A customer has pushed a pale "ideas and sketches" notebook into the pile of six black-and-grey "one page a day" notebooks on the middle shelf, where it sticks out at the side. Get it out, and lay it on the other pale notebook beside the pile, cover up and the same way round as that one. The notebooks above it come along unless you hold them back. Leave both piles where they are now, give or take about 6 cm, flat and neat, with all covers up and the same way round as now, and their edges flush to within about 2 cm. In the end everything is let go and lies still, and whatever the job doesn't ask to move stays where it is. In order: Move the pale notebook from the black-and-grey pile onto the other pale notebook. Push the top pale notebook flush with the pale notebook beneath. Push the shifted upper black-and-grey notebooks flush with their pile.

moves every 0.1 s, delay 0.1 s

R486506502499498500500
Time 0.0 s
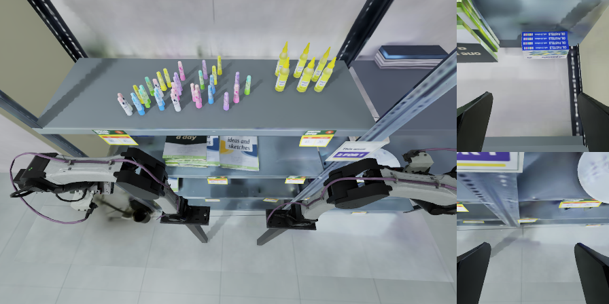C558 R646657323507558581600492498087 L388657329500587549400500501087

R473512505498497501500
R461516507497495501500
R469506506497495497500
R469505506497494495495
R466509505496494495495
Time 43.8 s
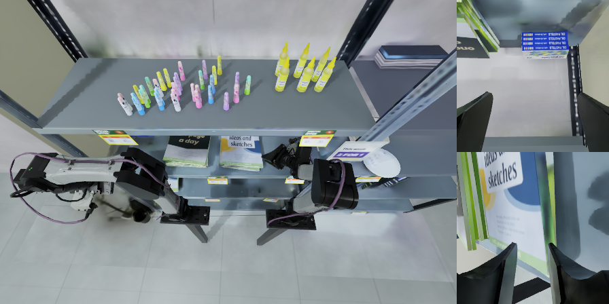C558 R548702371442547567556582492031 L387657329500587549400500501087

R499507501
R500506501498500498500
R501505502
R501503503
R501502502
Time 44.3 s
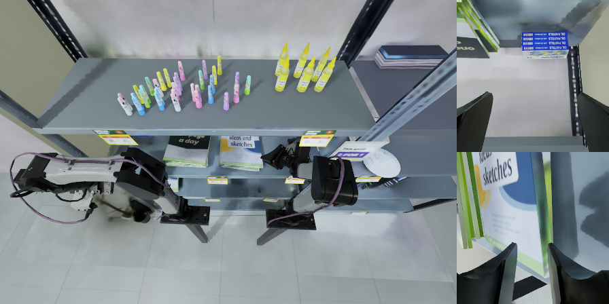C558 R547704371441548565557582491031 L387657329500587549400500501087

R501502502
R501502502
R501502502
R502502502
R502502501
R501502500
hold
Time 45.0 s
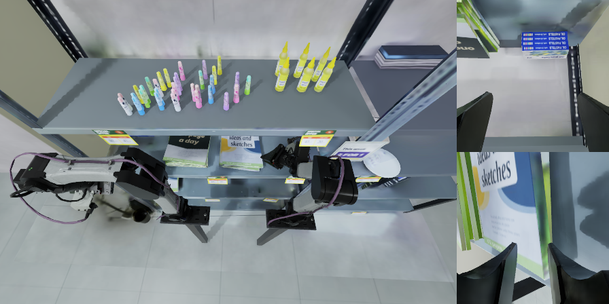C558 R547704372442549565558581491031 L387657329500587549400500501087

hold
hold
R497502498
R494504496
R492503493
R491502492
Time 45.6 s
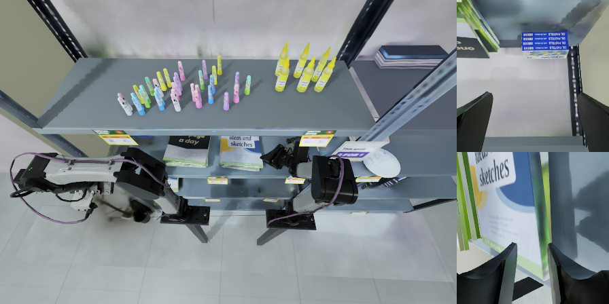C558 R546705371442550564559580491031 L387657329500587549400500501087

R490501490
R488499488
R487497488
R487496489502502502500
R489496491502502503500
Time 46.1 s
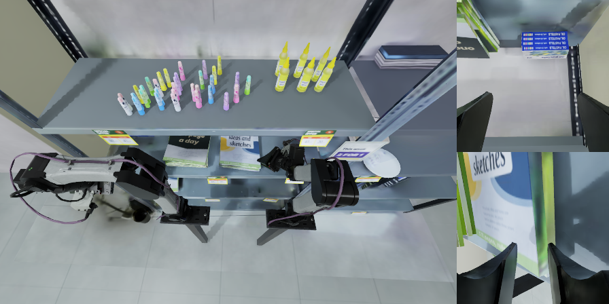C558 R542707368443552564561579491031 L387657329500587549400500501087

R490495491502502503500
R494495494501502503500
R494495494501501503500
R495496494500501504500
R497496495501501503500
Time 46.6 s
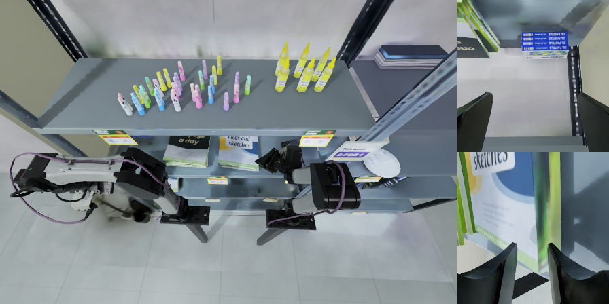C558 R540707367443551564561579491031 L387657329500587549400500501087

R501495496501501503500
R506493497501501503500
R507484499501501503500
R507475499501500503500
R499463503502499503500
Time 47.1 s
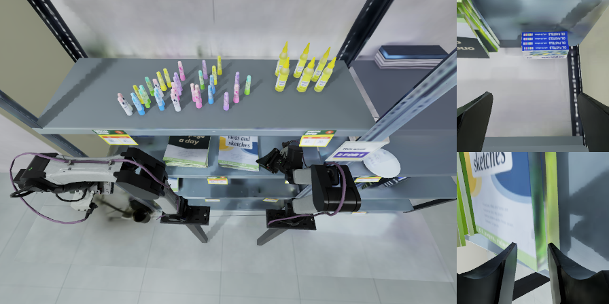C558 R541705367444552565560579489031 L387657329500587549400500501087

R493457506502498502500
R492470501499498502500
R494486496497499502500
R498499493495500502500
R499500495497501502500
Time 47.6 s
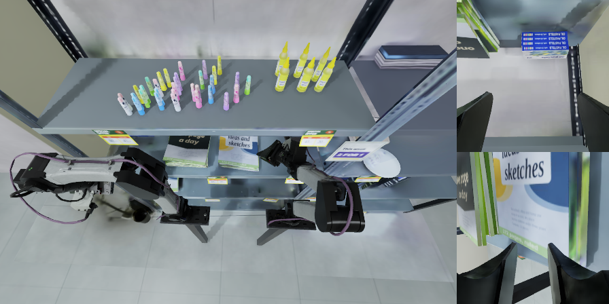C558 R541694369443549566560579493031 L387657329500587549400500501087

R499497498
R499495500
R499495500
R499496500
R499498500
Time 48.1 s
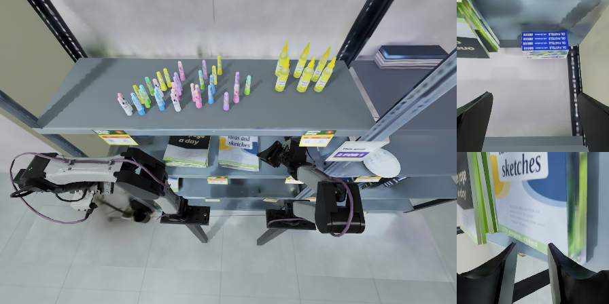C558 R541694369443550565560580491031 L387657329500587549400500501087

hold
hold
hold
hold
R486500504502503500500
R472499509504507500500
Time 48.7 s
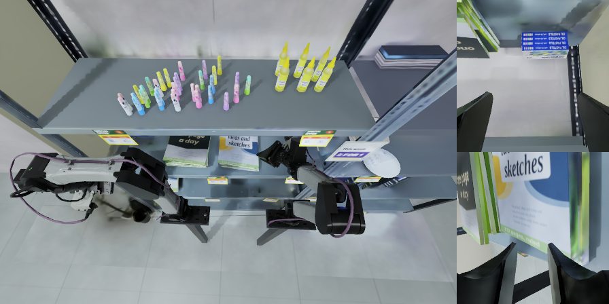C558 R540694369443550565559580490031 L387657329500587549400500501087

R474499510504507500500
R477499517505512500500
R478499523506516499500
R470502524505516499500
R482500521505514500500
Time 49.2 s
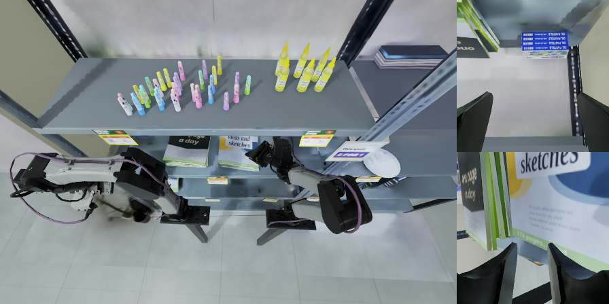C558 R525694369444548568559580492031 L387657329500587549400500501087

R485495529507516500505
R479489534509516501505
R467489535510515501500
R476488530509513501500
R479488533509514502500
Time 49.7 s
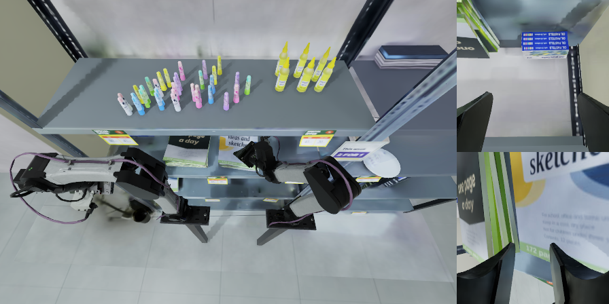C558 R512697373452548573561579488036 L387657329500587549400500501087

R477490534509515501500
R468493536509515501500
R475494528507512501500
R478494530507512502500
R477496533507512501500
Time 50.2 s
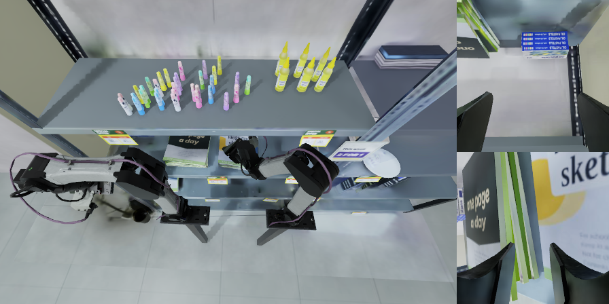C558 R500696381460543581560579487036 L387657329500587549400500501087

R471499534506511501500
R476501526505508501500
R482500523504508501500
R487502521503507500500
R485503520503506500500
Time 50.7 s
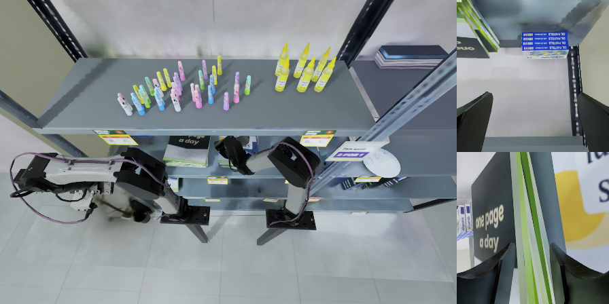C558 R490696389465539585558581486036 L387657329500587549400500501087

R488505517502505499500
R491507514501504498500
R494507512501504498500
R495508511500504498500
R496511510500503498500
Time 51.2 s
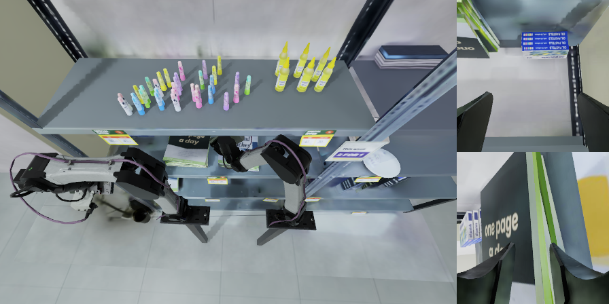C558 R484695393466536587556582487036 L387657329500587549400500501087

R495512510499503497500
R495512509499503497500
R496511509499503497500
R499511506499503497500
R502513505499503497500
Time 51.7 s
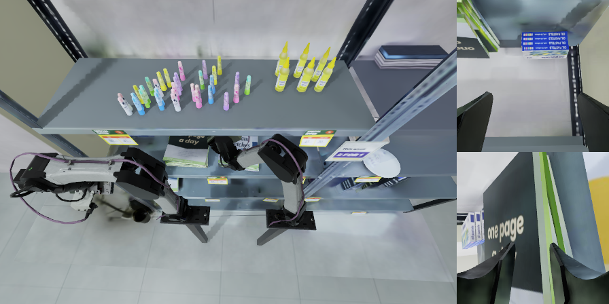C558 R481695395466536587555582488036 L387657329500587549400500501087

R503513505499503497500
R502513505499503497500
R502512504499503497500
R502509504499502497500
R502504502
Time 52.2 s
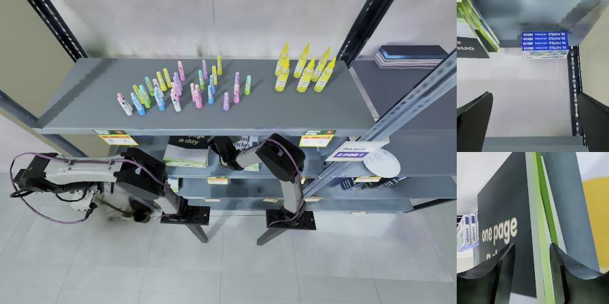C558 R481697396468537587557581486036 L387657329500587549400500501087

R501501502
hold
hold
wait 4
R496501501
R491501502
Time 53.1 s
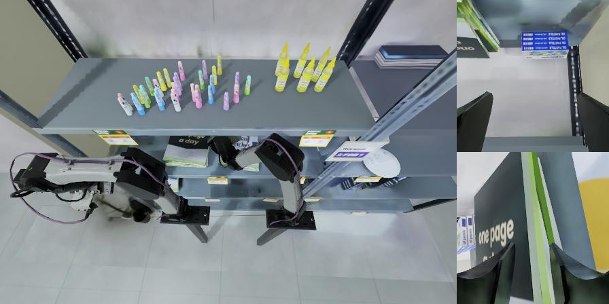C558 R482698396469538587557581485036 L387657329500587549400500501087

R488501502
R487500500
R487500498
R488501499
R487500498
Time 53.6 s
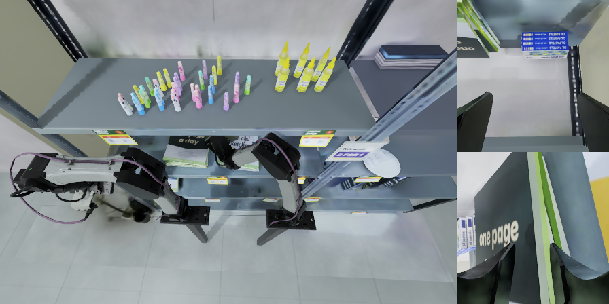C558 R479698398471538588558580485036 L387657329500587549400500501087

R485500497
R486500496500498503500
R487500495500497503500
R495498492499497503500
R501496489499496503500
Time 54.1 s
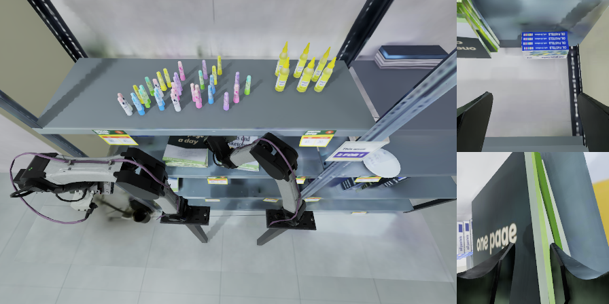C558 R478699399474538589559579484036 L387657329500587549400500501087

R506494479499496503500
R510492470499496503500
R506483460500495507500
R501483452500493507500
R498483452500493509500
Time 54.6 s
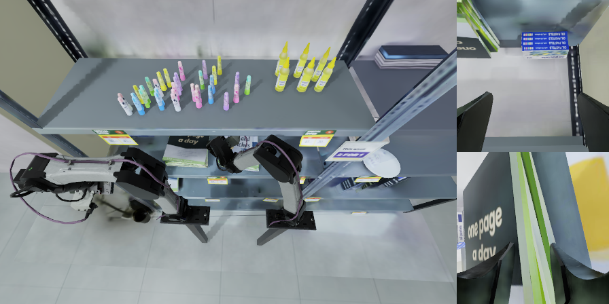C558 R481701390472541587561578483036 L387657329500587549400500501087

R495482454500493511500
R495482455500493512500
R494482454500493512500
R491482454500492513500
R489483454500492514500
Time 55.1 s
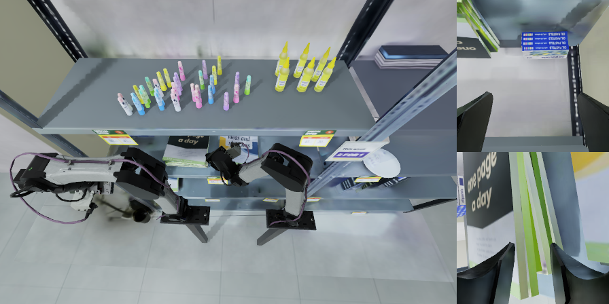C558 R480701371461542582559580487036 L387657329500587549400500501087

R491484463500494513500
R487484471500495513500
R484483479500497512500
R484485483500498511500
R484488489500499509500
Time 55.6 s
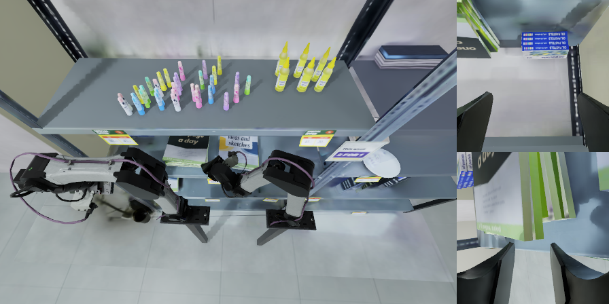C558 R474700357451541577553584490036 L387657329500587549400500501087

R485490496501500507500
R485492500501501506500
R486493501501501505500
R488494500501501505500
R490494500501501505500
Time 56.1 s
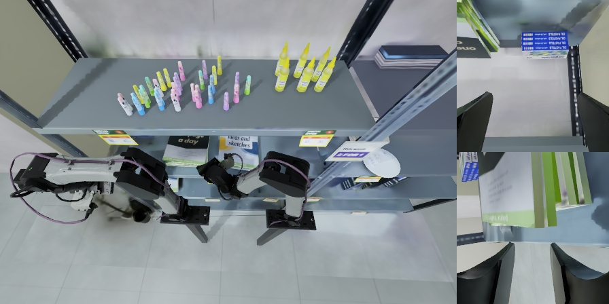C558 R469700355449539576551586490036 L387657329500587549400500501087

R491494502501501504500
R491493504501501504500
R492492504501501505500
R495493502501501504500
R498495501501500503500
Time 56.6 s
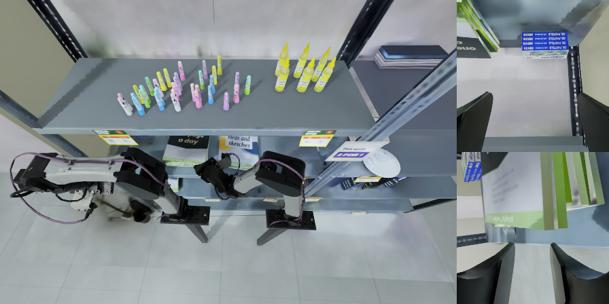C558 R466700356449539576550586490036 L387657329500587549400500501087

R498494501501500504500
R498493501501500504500
R498493501501500504500
R498495500
R499496500
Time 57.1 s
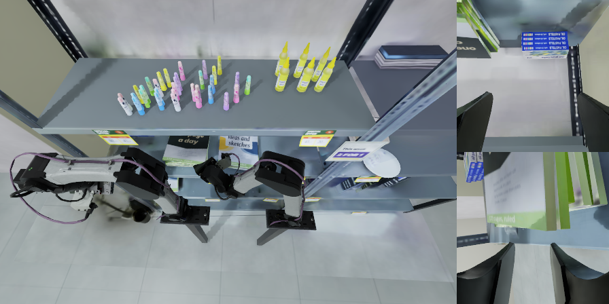C558 R466699356448537577549587491036 L387657329500587549400500501087

hold
hold
hold
R501501499
R501502499
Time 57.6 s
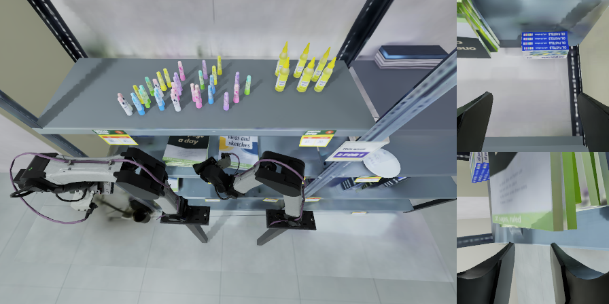C558 R465698356447536577547588491036 L387657329500587549400500501087

R502502499
R502502499
R502502499
R501502499
R501501499
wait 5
R504500503
R508500507
R508500510
R506496514
R503493514
R501494511
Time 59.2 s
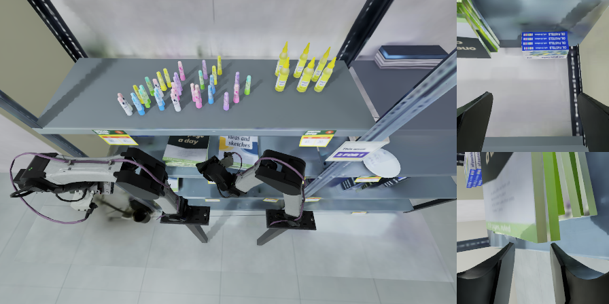C558 R468700359449538577547587489036 L387657329500587549400500501087

R500494508
R502494511
R503494513
R504493514503501499500
R505493515503502499500
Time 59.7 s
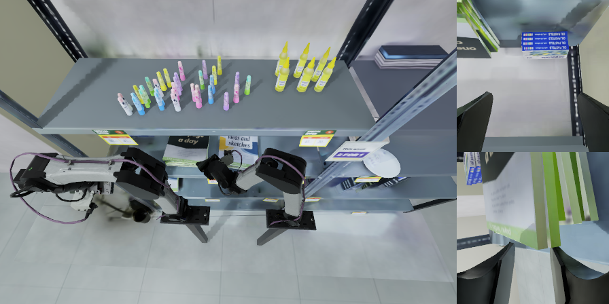C558 R468700360446539574547588488036 L387657329500587549400500501087

R505493515504502499500
R505493514504502499500
R504493513504502499500
R504493512504503499500
R504493512504503499500
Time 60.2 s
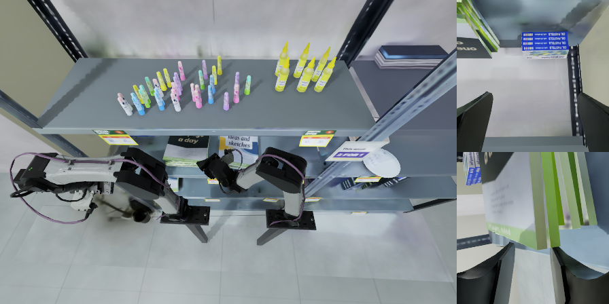C558 R468700361445539574547587489036 L387657329500587549400500501087

R504493512504503499500
R503493511503503500500
R502493509503502500500
R499493506502502501500
R498493504
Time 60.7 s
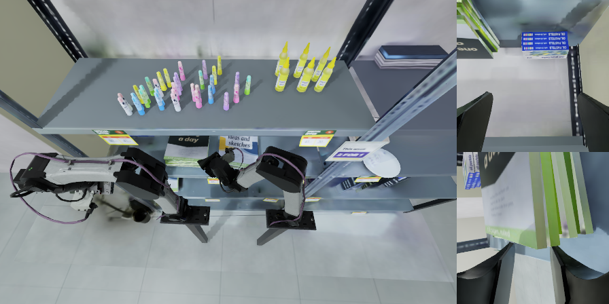C558 R470700363447539575549587489036 L387657329500587549400500501087

R498493503
R498494503
R497494502
R497494501
R497495501
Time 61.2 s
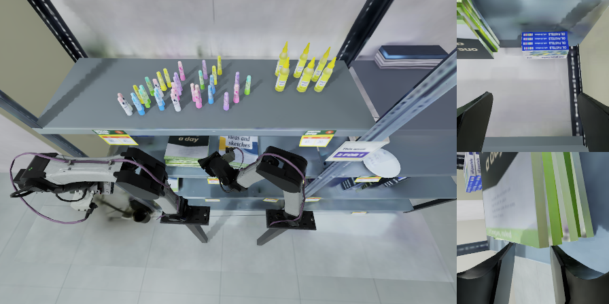C558 R470700364448538576548587490036 L387657329500587549400500501087

R498497499
R498498499
R499499498
R499499499
R499499499
R499499499
R499499499
R499499499
R499499499
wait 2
R500498493
R502497486
R513494483
R527495481
